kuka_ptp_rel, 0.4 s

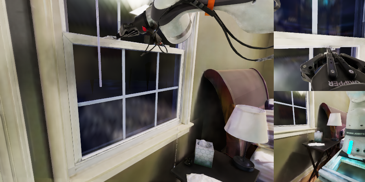R joints 1 9 13 -82 21 165 -26, 787 165 811, 91 32 -28, -33 94 -1, 0. Camera 224 542 680, 74 -65 -20, -66 -75 1

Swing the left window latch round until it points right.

PTP_REL {A1 0.10, A2 0.92, A3 -0.09, A4 1.19, A5 -0.31, A6 -0.26, A7 0.44}
